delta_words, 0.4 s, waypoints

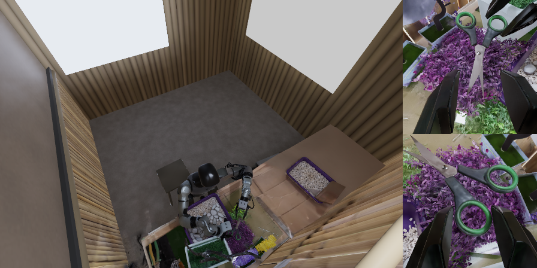R 179 1302 199, 79 62 0, 16 -20 -97, 34. L 246 1278 287, -27 49 -83, -93 10 36, 39. Camera 1433, 0 80 60, 100 0 0

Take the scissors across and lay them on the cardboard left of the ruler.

R right 5 up 9 away 2 tipaway 2 ccw 1 close 14 L left 1 up 1 near 2 tipaway 0 close 1
